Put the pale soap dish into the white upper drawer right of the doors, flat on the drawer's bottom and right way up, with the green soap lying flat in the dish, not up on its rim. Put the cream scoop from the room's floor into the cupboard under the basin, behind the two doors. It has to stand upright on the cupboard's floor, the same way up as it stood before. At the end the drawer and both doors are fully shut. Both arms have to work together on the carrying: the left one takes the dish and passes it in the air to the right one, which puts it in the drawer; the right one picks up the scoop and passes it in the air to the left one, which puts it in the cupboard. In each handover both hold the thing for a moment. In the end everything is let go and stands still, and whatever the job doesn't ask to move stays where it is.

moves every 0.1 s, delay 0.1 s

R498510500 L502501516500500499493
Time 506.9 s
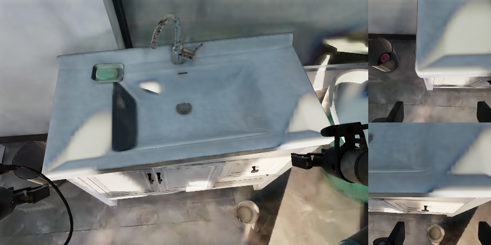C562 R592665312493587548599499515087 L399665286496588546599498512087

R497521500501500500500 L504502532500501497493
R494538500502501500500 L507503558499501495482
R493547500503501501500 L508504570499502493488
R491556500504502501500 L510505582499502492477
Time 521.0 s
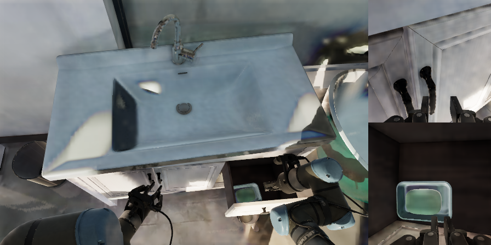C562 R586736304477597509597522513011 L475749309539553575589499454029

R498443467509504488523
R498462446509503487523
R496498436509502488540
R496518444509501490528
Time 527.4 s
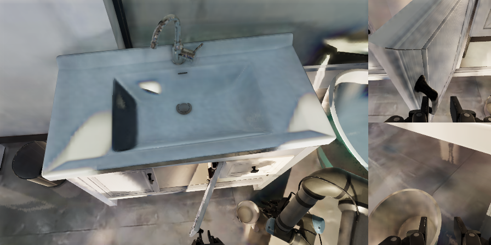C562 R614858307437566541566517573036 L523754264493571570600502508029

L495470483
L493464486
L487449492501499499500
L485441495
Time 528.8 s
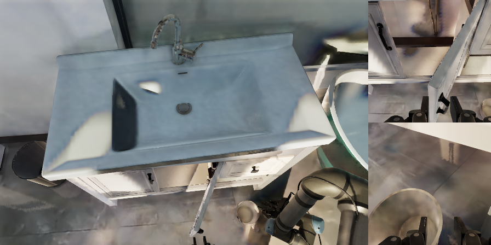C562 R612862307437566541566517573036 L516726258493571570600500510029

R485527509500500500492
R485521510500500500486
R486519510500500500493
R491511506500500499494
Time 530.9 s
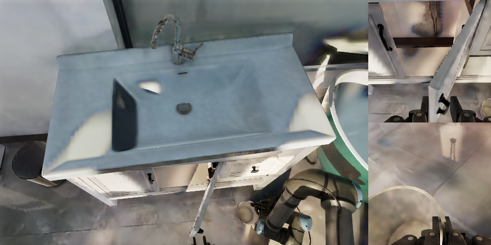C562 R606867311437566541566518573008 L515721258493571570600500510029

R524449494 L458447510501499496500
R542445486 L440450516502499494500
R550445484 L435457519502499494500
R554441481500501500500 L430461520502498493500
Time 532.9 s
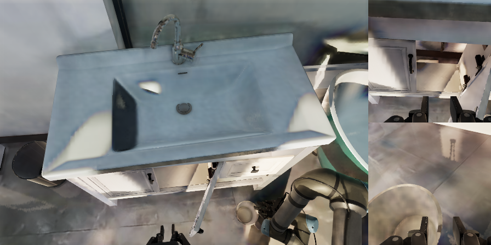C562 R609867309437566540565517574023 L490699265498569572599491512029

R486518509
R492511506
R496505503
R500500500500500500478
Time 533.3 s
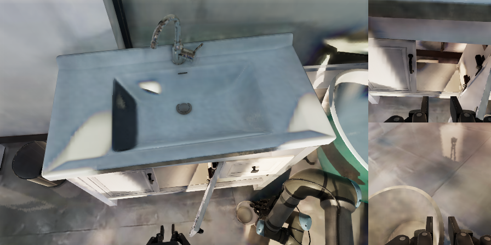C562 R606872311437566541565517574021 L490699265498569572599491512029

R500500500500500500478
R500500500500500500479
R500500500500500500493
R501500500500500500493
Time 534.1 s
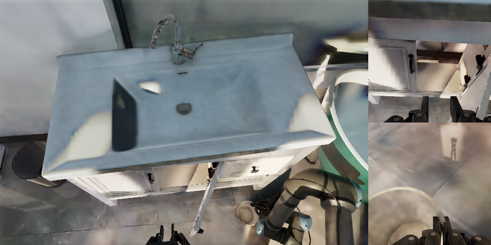C562 R606868311437566540565518574006 L489699266498569572599491512029

R526449493 L484479520502499495500
R544446485 L480474525502499495500
R552446482501501500493 L478471527502499495500
R556443480500502500493 L479473526501499495500
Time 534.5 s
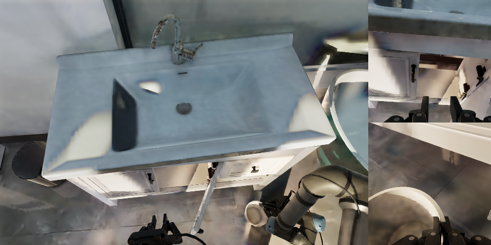C562 R618850306437566541566518573006 L482691274501568573598485513029

R552439480 L481476522501499496500
R536431484499502499493 L486482516501500497500
R523425486500503499493 L490486512501500498500
R498422492499504498493 L495493506
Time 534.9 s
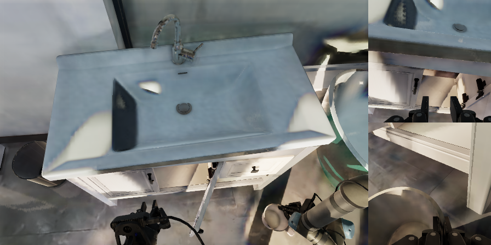C562 R632826300438567542568518571006 L476684280503567574597481513029

R485423495498504498493 L498495503
R469425499497503498493 L500498500
R466426500498503498493 L501498500
R463427501498503498493
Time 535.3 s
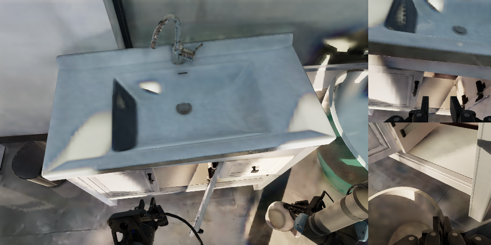C562 R624799298442569542571519568006 L476684281503567574597481513029

R463427501498503497493
R463427502498503497493
R463428501498503498493
R463427501498504498493
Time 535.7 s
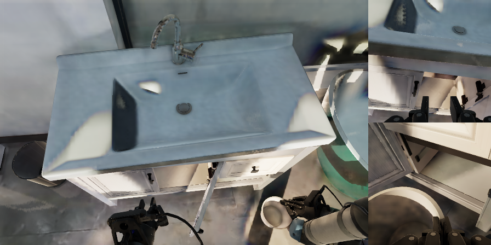C562 R613776299445572543574518565006 L476683281503567574597481513029

R463427500498504498493
R463427500498504498493
R463428500498503498493
R461428501498503498493
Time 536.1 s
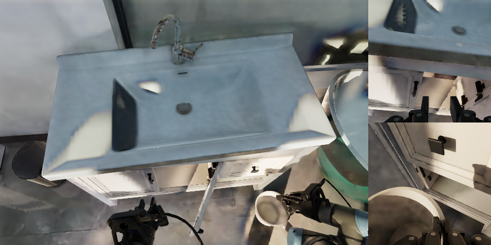C562 R598747298449575543578519560006 L476683281503567574597480513029

R459428501499504498493
R455432501499505499493
R451434500500505499493
R444441500500505499493
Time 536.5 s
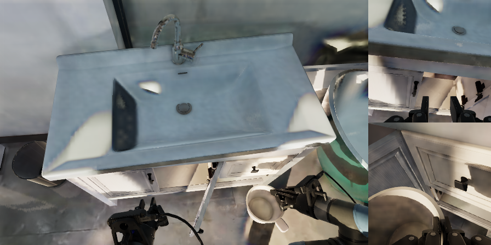C562 R582723299453577544581518555006 L476683281503567574597480513029

R440444500501506500493
R433453500502507501493
R430458500503508501493
R425469498504509501493
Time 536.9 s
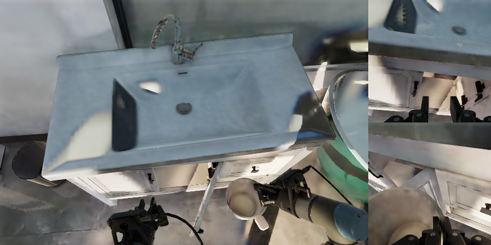C562 R562707299457576548585517550007 L476683281503567574597480513029

R423474498504509502493
R421484498505509503493
R420488499506509503493
R421497498506509503493
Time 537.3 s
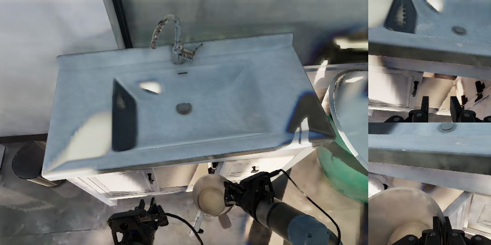C562 R535699298461572557590517540007 L476683281503567574597480513029

R422498498506509503493
R438502499505508502493
R452501499504506502493
R477500500502503501493
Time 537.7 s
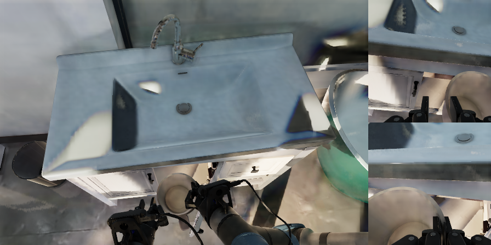C562 R508699298466567566594517531007 L476683281503567574597480513029

R489499499
hold
hold
hold
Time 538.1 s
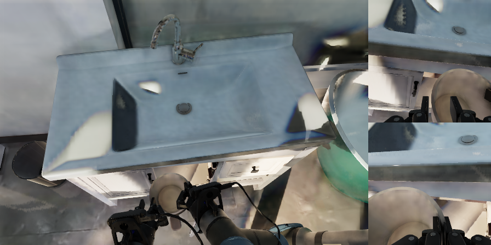C562 R505699297466566567594517530007 L476683281503567574597480513029

hold
L500513506
L500526512
L500535518500500500490
L501533518500500500490
L501528517500500500491
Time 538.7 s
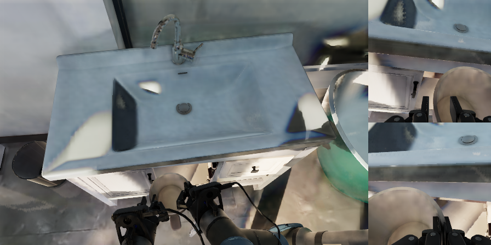C562 R505698297466566567594517530007 L476692286503567574597480513019

L501524515
L500514509
L499507504
hold
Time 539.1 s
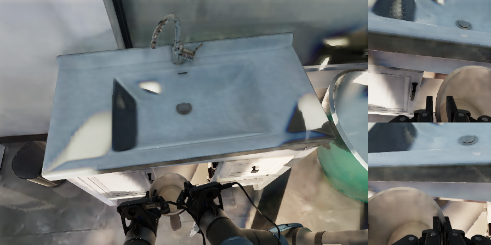C562 R505698297466566567594517530007 L477698290503567574597480513019

hold
L500500499500500500480
L500500499500500500480
L500500499500500500481
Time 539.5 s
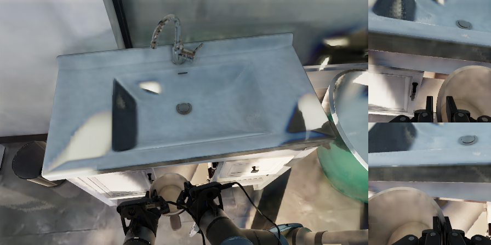C562 R505698297466566567594517531007 L476698290504567574597480513009

L499501500500500500491
L499501500500500500491
L500501500500500500491
hold
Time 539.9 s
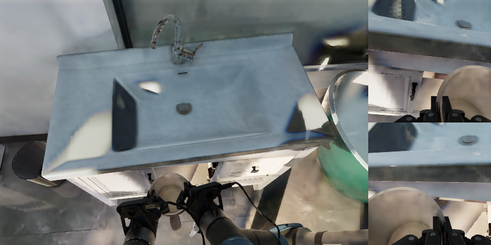C562 R505698297466566567594517531007 L476698290504567574597480513009

hold
R501500501500500500517
R501500500500500500517
R501500500500500500517
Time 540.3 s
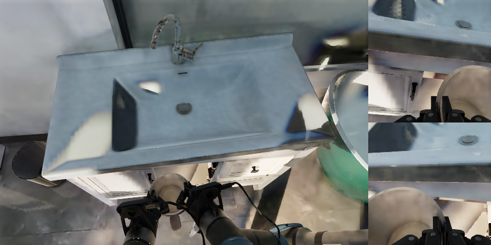C562 R505698297466566567594517531016 L476698290504567574597480513008

R501500499500500500508
R505489491
R509479484
R520469481498501499505 L496513501
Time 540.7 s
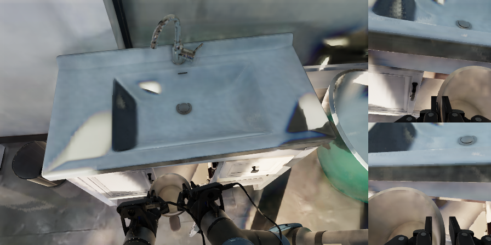C562 R507695295466566567594517531024 L476698290504567574597480513008

R530468486497502498505 L491526502500501500492
R551473501493504496518 L488543504500502500492
R563480513490505494514 L488549506
R574485522488506492527 L493559508500502500492
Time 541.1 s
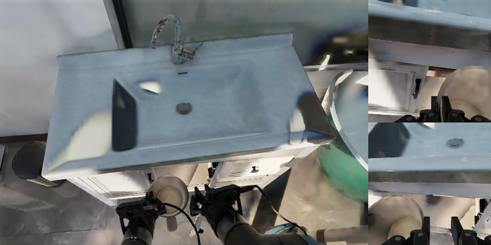C562 R522686294472572563596514525040 L473711291505567574597480511008

R573485522488505491515 L496563509
R573485522488505492527 L502571510
R573485522488506492515 L505574511
R571485521488506492531 L508578513
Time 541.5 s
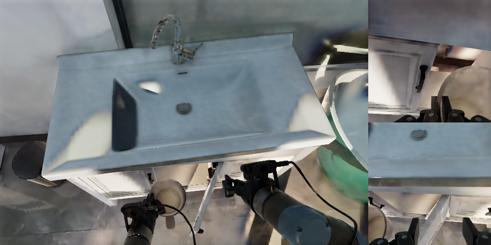C562 R549680302484583553598507517067 L473735295506567574597480510008

R569486520488506492520 L509578513
R555489517491504494518 L511575518
R541492512493503495505 L514571523
R520496506497501497500 L517562531
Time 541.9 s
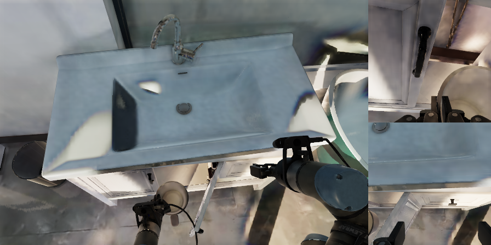C562 R570676308495590544599501511087 L477762301506567574597480510008

R508498502 L519557534
L520548539
L521544541
L521535543
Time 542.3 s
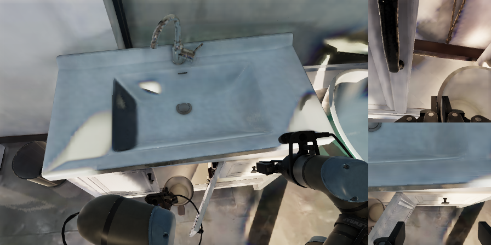C562 R572675309496590542599499510087 L484781314506567574597480510008

L521530543
L519524545
L516523545
L512521547
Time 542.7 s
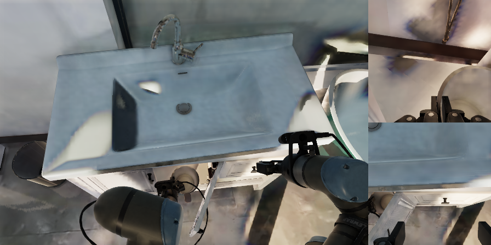C562 R572675309496590542599499510087 L491791330506567574597480510008

L508521547
L503520549
L500520549
L499522547
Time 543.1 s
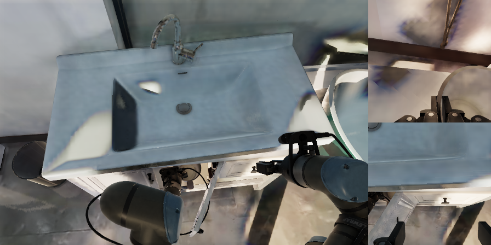C562 R572675309496590542599499510087 L493798347506567574598480510008

L499525544
L499531529
L499535517
L499534505
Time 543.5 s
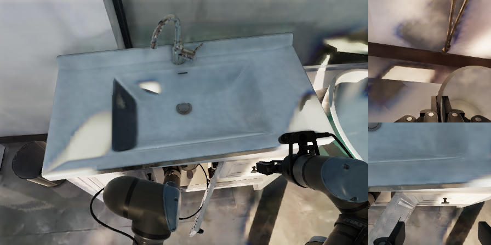C562 R572675309496590542599499510087 L492808359506567574598480510008

L499529504
L499522501
L500517501
L499508501
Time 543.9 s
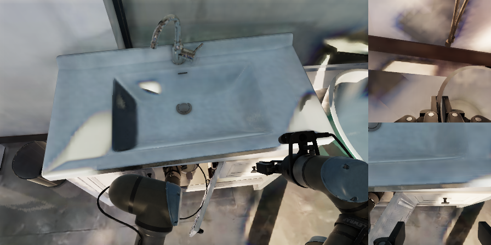C562 R572675309496590542599499510087 L492817360506567574598480510008

L500503501
hold
hold
L500500500500500500516
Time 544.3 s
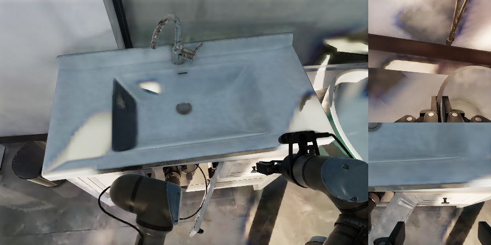C562 R572675309496590542599499510087 L492818360506567574598480510008

L500499500500500500516
L500499500500500500516
L500498499500500500506
L499488494
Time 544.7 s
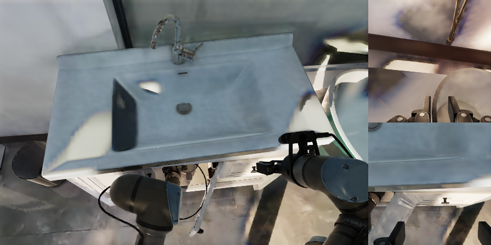C562 R572675309496590542599499510087 L492818360506567574598480510024

L499478489
L499468484
L499466482
L501461468500501502500
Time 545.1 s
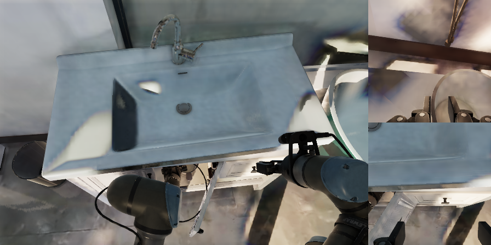C562 R572675309496590542599499510087 L492809354506567574598480510024

L503457456500502504500
L505452443500503505500
L503451440500503505500
L499449437499504506500
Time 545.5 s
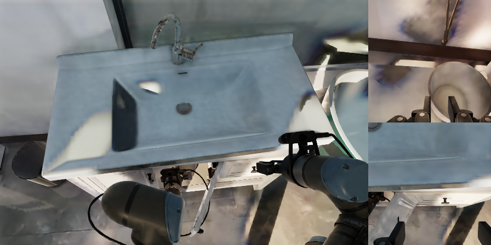C562 R572675309496590542599499510087 L493794336504568573599486508024

L494449438498504506500
L490445442497503506500
L488444445497501505500
L491437451497497505500
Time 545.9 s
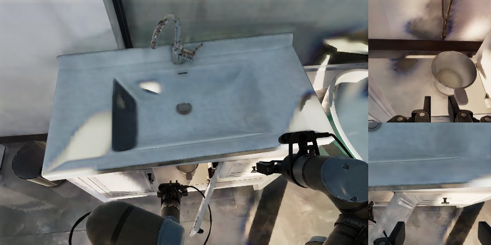C562 R572675309496590542599499510087 L490775315502570571600493504024

L493434455497493504500
L497428461497489503500
L498428463497487502500
L506427466496486501507
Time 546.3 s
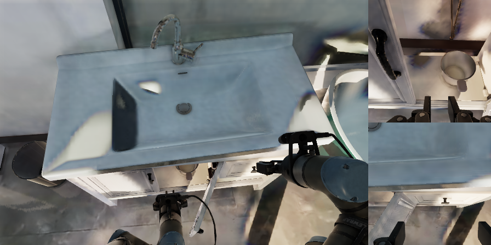C562 R572675309496590542599499510087 L488754301492573568599498514024

L513427467496485501507
L527431470496483500521
L536435471496482499515
L551452470497482499520
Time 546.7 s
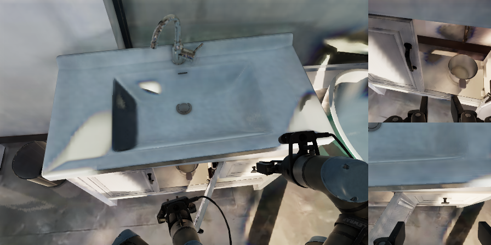C562 R572675309496590542599499510087 L496726288477577560593500536043

L559465467498483499508
L568486464500485500506
L569496464500487501500
L554522471501491501500
